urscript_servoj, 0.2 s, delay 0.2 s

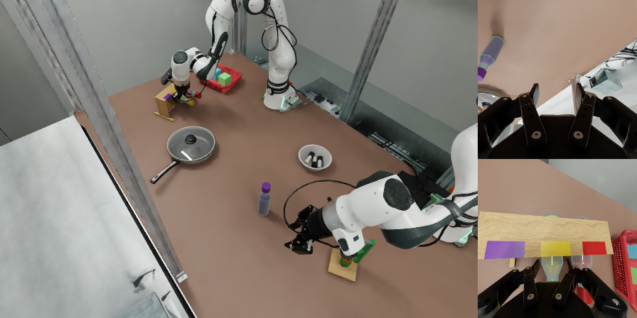R joints -31 17 4 -129 -41 145 73, 478 -821 88, -6 -37 -93, -90 -37 21, 64. L joints -6 14 -15 -103 -21 141 -132, 676 244 319, 30 -41 -86, 81 59 1, 59. Camera 1019 443 1100, -39 -52 -76, -80 61 0
servoj([-0.5356, 0.2972, 0.0724, -2.2461, -0.7130, 2.5370, 1.2816]) # right
rq_move(70) # right
servoj([-0.0985, 0.2512, -0.2683, -1.8039, -0.3614, 2.4685, -2.2994]) # left
rq_move(86) # left

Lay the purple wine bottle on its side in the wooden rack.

servoj([-0.5203, 0.1644, 0.1251, -2.2589, -0.5773, 2.4167, 1.2011]) # right
rq_move(89) # left
